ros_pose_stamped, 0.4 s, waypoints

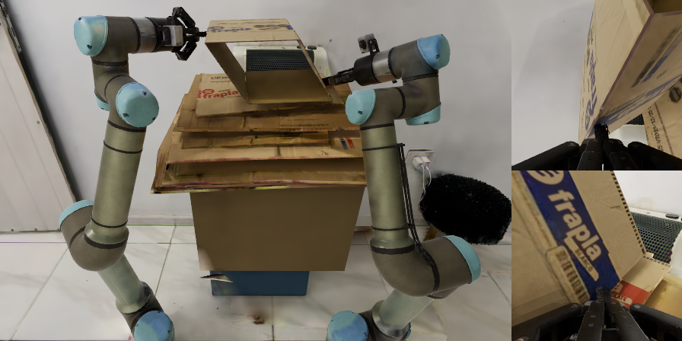R 382 -226 889, 66 61 -44, 67 -74 0, 1. L 369 133 1021, 76 -63 -14, -19 -1 -98, 0. Camera -564 1 1213, 83 -1 -56, -1 -100 1
right_pose: {position: {x: 0.3815, y: -0.2262, z: 0.8890}, orientation: {x: -0.791, y: -0.307, z: -0.494, w: 0.192}}
right_gripper: {position: 0.0007}
left_pose: {position: {x: 0.3691, y: 0.1328, z: 1.0209}, orientation: {x: -0.363, y: 0.663, z: -0.610, w: 0.239}}
left_gripper: {position: 0.0001}

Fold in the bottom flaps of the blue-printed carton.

right_pose: {position: {x: 0.3810, y: -0.2293, z: 0.8905}, orientation: {x: -0.790, y: -0.307, z: -0.494, w: 0.192}}
right_gripper: {position: 0.0000}
left_pose: {position: {x: 0.3753, y: 0.0375, z: 1.0550}, orientation: {x: -0.278, y: 0.650, z: -0.650, w: 0.280}}
